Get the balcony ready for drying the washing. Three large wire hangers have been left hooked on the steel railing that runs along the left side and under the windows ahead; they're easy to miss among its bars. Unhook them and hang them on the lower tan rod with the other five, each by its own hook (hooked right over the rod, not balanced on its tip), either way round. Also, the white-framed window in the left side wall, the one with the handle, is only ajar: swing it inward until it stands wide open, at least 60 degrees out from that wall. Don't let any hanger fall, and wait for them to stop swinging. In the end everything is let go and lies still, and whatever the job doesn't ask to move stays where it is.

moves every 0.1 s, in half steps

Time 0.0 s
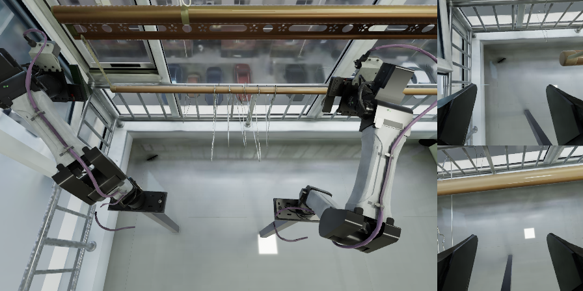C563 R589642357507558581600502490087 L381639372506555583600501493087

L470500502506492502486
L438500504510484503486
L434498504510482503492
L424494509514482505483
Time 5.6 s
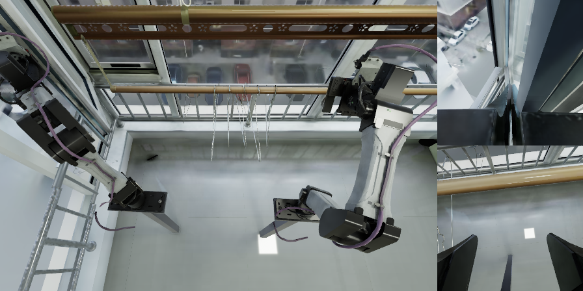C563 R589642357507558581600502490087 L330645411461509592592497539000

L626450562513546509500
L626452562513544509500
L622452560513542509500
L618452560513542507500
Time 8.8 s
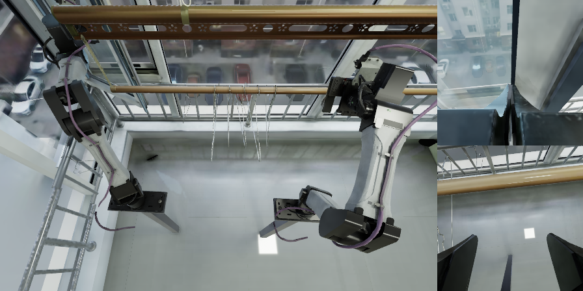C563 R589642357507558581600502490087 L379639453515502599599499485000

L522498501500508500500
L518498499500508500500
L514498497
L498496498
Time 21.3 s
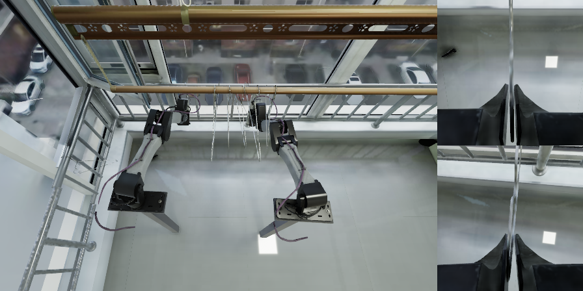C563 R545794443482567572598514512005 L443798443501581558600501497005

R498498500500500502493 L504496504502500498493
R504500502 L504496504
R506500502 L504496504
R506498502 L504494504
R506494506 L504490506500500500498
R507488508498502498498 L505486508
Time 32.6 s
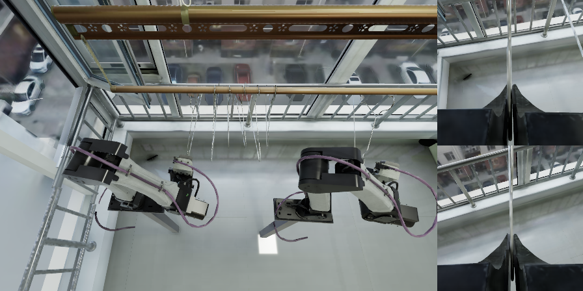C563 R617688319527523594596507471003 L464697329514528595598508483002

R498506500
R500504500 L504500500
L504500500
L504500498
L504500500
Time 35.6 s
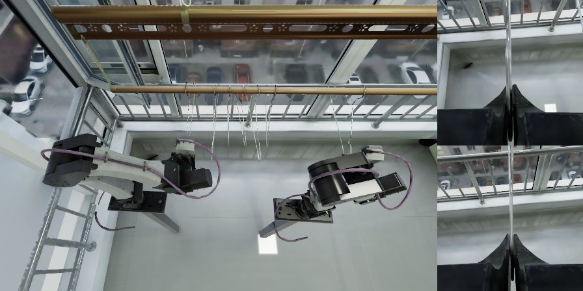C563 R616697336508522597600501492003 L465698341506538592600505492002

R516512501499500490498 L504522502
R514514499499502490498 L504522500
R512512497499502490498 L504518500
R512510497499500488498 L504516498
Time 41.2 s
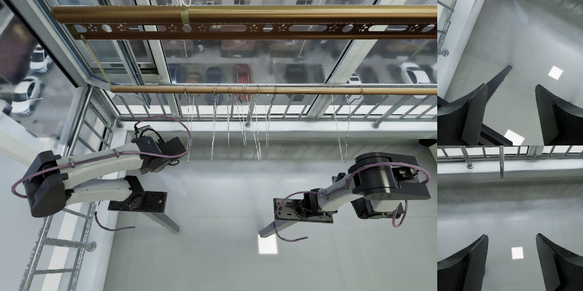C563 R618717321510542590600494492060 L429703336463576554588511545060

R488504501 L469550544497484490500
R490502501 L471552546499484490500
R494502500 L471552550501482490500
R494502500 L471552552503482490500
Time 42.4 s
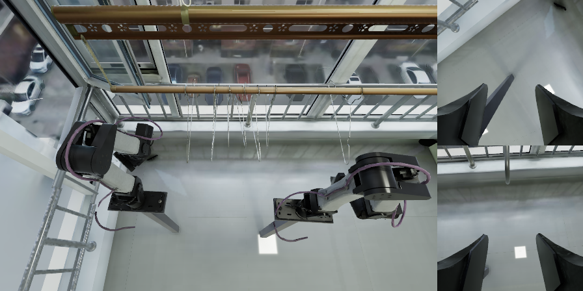C563 R617717321509542590600496492060 L400729347440575528556515581060

L453544571528482494500
L449544572530482496500
L447542574532482496500
L443538582534482498500
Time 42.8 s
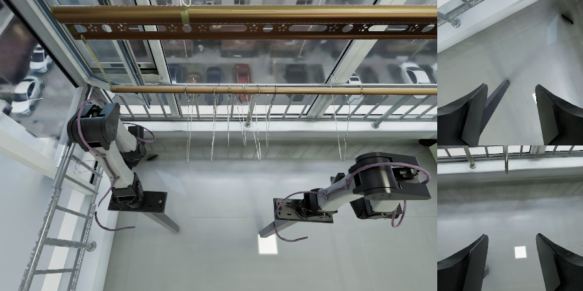C563 R617717321509542590600496492060 L390738349435574520543513589060

L440536588536482500500
L438538590538484501500
L435540583536484504500
L435540577536484506500
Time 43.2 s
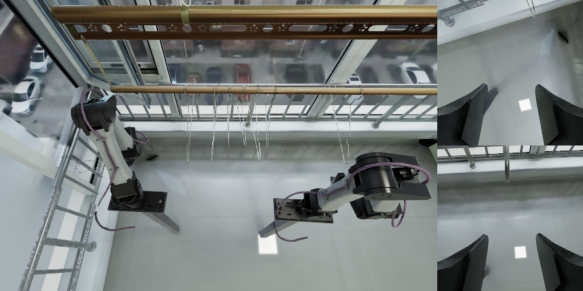C563 R617717321509542590600496492060 L379749354431571516528505596060

L433540575536484506500
L429540573537484508500
L426540567535484510500
L428540563535484510500
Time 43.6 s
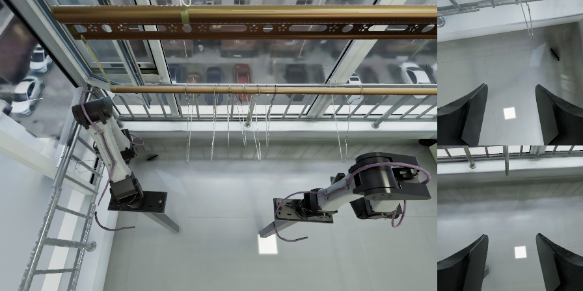C563 R617717321509542590600496492060 L369758359427567514516497599060

L434536557533486512500
L439528552531488512500
L447520546529490510500
L457508539525492510500
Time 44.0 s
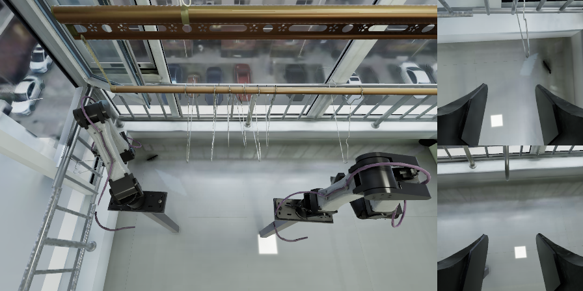C563 R617717321509542590600496492060 L362765363424564514509489599060

L462506535523492508500
L466506530521494509500
L468506528518494507500
L470504524517492507500
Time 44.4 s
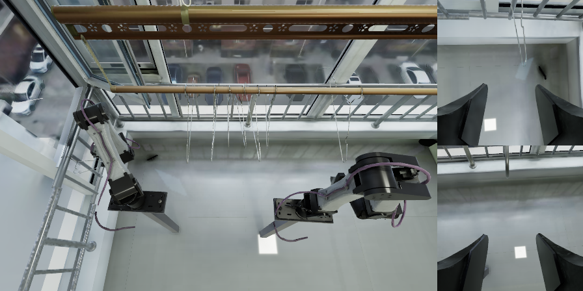C563 R617717321509542590600496492060 L359768365423562514507486599060

L472502524517494507500
L474502524517494507500
L475502518517494507500
L477500518517494507500
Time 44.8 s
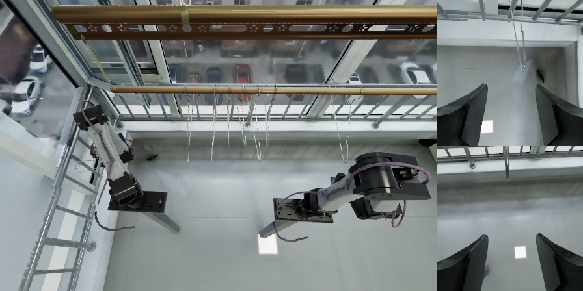C563 R617717321509542590600496492060 L357770365422561514505484599060

L477498520517496507500
L479496521515496507500
L481494521514498505500
L483492519512498505500
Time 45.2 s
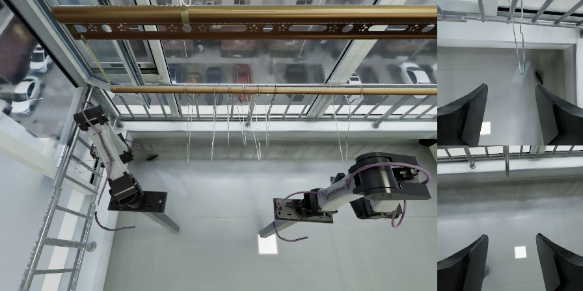C563 R617717321509542590600496492060 L356770366421560514504483598060

L485492517512498505500
L485492517512498505500
L485492517512498505500
L487494515510498503500
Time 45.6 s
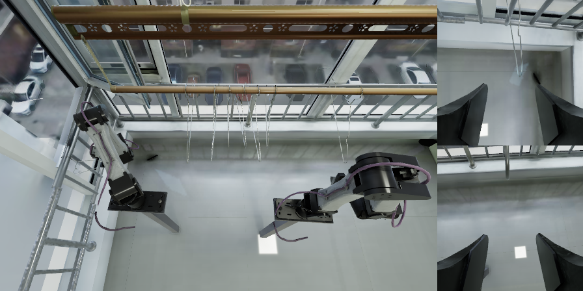C563 R617717321509542590600496492060 L355770367420559515504481598060

L493494511508500503500
L497496508
L500500504
hold
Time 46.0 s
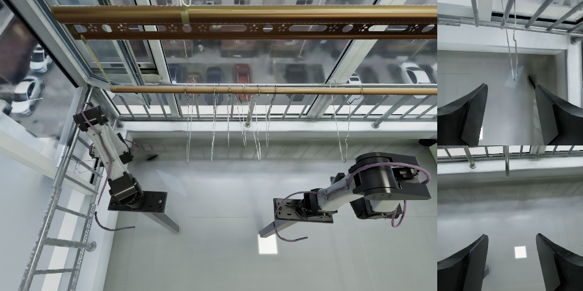C563 R617717321509542590600496492060 L354769368419557516503477597060

hold
hold
hold
hold
hold
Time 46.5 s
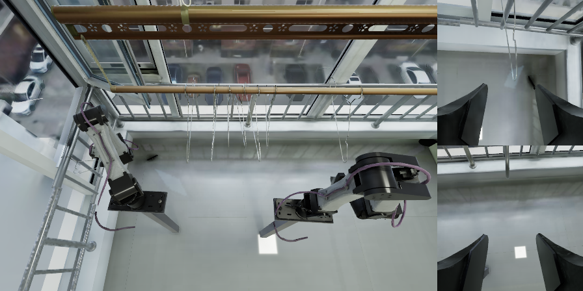C563 R617717321509542590600496492060 L354769368419557516503477597060

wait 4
L500506502497502492500
L498510504495502486500
L495520508490504473500
L493524515485504461500
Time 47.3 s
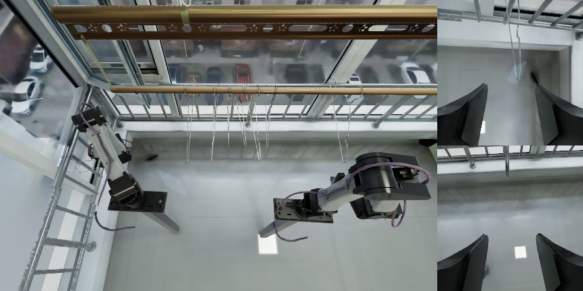C563 R617717321509542590600496492060 L353772367423563514502480598060

L492524523485506451500
L494518526484508447500
L502520524482510443500
L511524513480512439500
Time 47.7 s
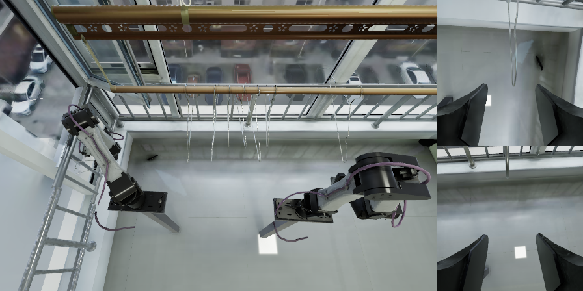C563 R617717321509542590600496492060 L349776371436576511499485599060

L517524509478512437500
L518522505476514437500
L524528498476514439500
L533540486474514440500
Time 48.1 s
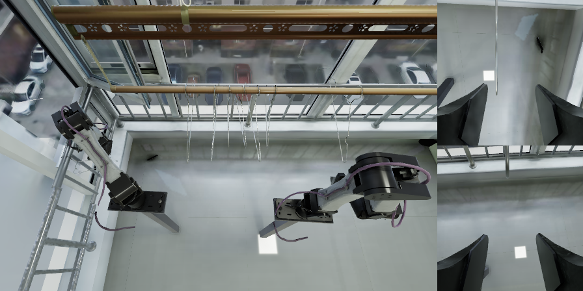C563 R617717321509542590600496492060 L343778379456589510499489599060

L546558467472512448500
L551566456475510458500
L545564459482508469500
L532560470487508479500
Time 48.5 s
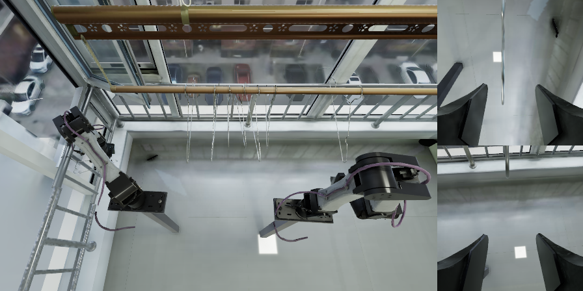C563 R617717321509542590600496492060 L346788376470595503500497600060

L517552481491506485500
L509546489495506488500
L509528491495506490460
L513514489495504490460
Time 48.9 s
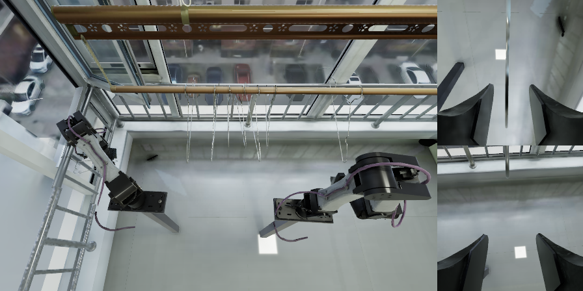C563 R617717321509542590600496492060 L346795375472596502501498600033

L513504491495504490460
L512500493497504490479
L512500493497504490488
L513502491495504490500
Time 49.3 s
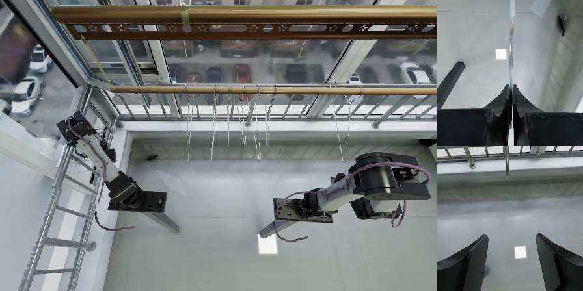C563 R617717321509542590600496492060 L346795375472596502501498600002

L513502491495504490500
L514502493497504492500
L512498493497504492498
L508494493499502492498
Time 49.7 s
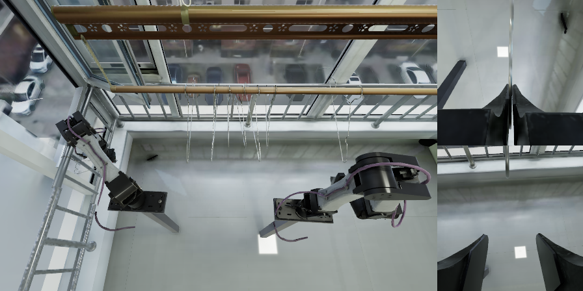C563 R617717321509542590600496492060 L346795375474597501502499600002

L504482496499502490498
L500470498499500488498
L498458500499500488498
L494446504499500488498
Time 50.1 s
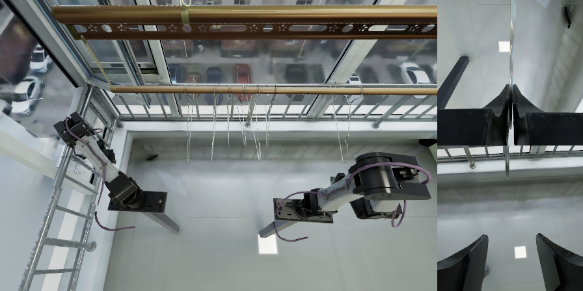C563 R617717321509542590600496492060 L346794373479598500503500600003

L493434509499498492498
L489426513
L487416515
L485410517
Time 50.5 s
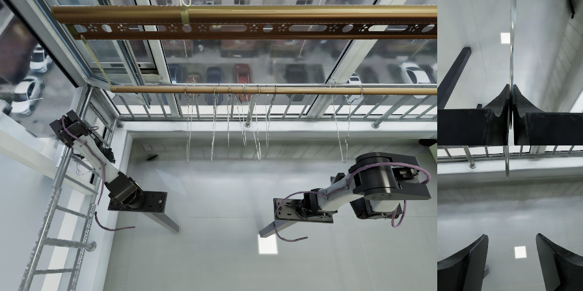C563 R617717321509542590600496492060 L347789372485599499503502600003

L483414517505498508498
L483424517505498508498
L483442515505498508498
L485456515503498508498
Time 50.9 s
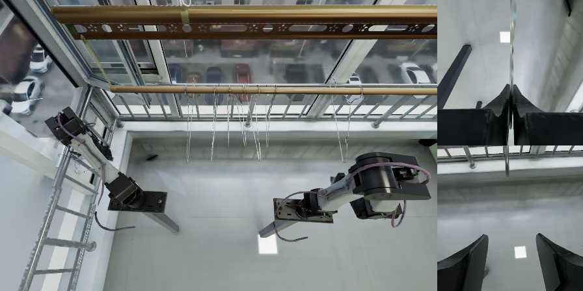C563 R617717321509542590600496492060 L347783373485599499503501600003

L485460515503498508498
L483462515503498510498
L481462517505498510498
L479462517505498510498
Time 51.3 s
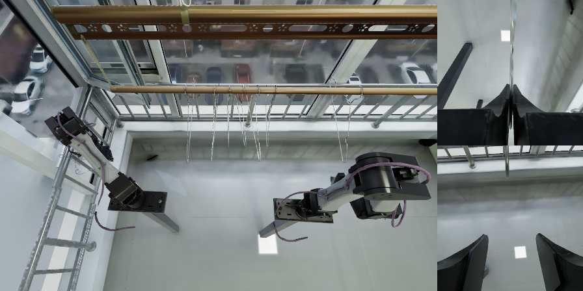C563 R617717321509542590600496492060 L348782372486599499503502600003

L477464520505498510498
L481474519505498510498
L491488509502498506498
hold
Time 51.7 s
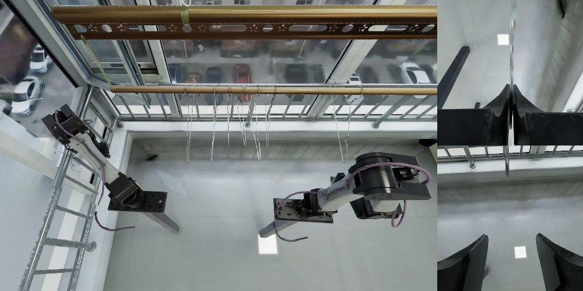C563 R617717321509542590600496492060 L345777375483599502503499600003

L496504496
L494504500
L494504500
L496504498
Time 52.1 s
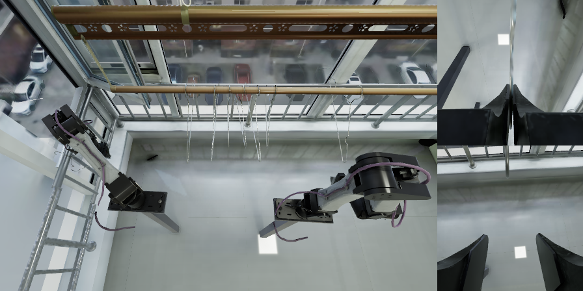C563 R617717321509542590600496492060 L345777374483599501503499600003

L498502498
L498502500
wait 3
L508500499
L516496499
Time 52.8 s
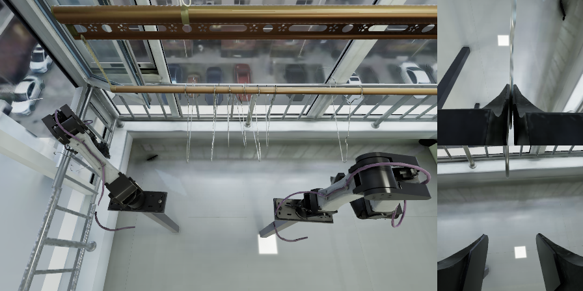C563 R617717321509542590600496492060 L345778374482598501502500600003

L542486497498500502498
L564472502500502504498
L557466514502502506498
L559446510502506502498
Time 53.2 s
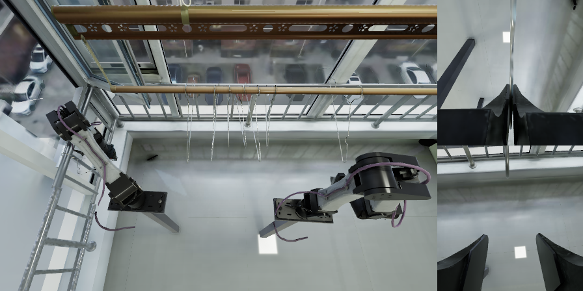C563 R617717321509542590600496492060 L355776370484599497503503600003

L560434494498506498498
L572416471493508490498
L580406461489510483498
L585402452487514479498
